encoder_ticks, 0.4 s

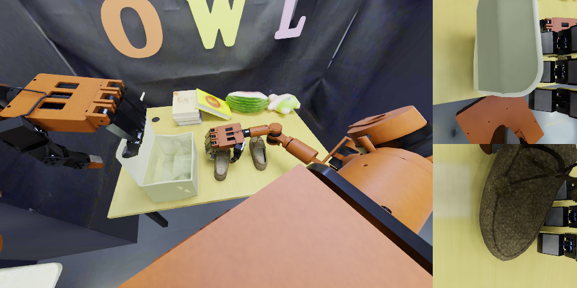R joints 116 -50 -114 -69 129 61 -102, 456 -315 39, -10 -20 -98, -97 -21 14, 62, tips -129 -37 144, -173 -126 131, -145 -151 129, -111 -168 116. L joints -152 -91 -78 65 -103 -106 -117, 406 82 407, 10 22 -97, 34 -92 -17, 44, tips -133 60 129, -138 110 127, -113 136 127, -89 161 115. Torso joints 553. Base. Head -32 50. Camera 80 -30 709, 55 -34 -77, -53 -85 0
3373,1480,753,1269,3515,2738,892,62,-129,-37,144,-173,-126,131,-145,-151,129,-111,-168,116,320,1011,1159,2784,878,847,720,44,-133,60,129,-138,110,127,-113,136,127,-89,161,115,553,0,0,2048,1689,2614

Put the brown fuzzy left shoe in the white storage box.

3378,1489,750,1246,3505,2730,924,58,-130,-38,143,-174,-126,127,-146,-151,125,-112,-169,115,320,1011,1159,2784,878,847,720,43,-134,59,129,-138,110,127,-113,136,127,-89,161,115,553,0,0,2048,1691,2613
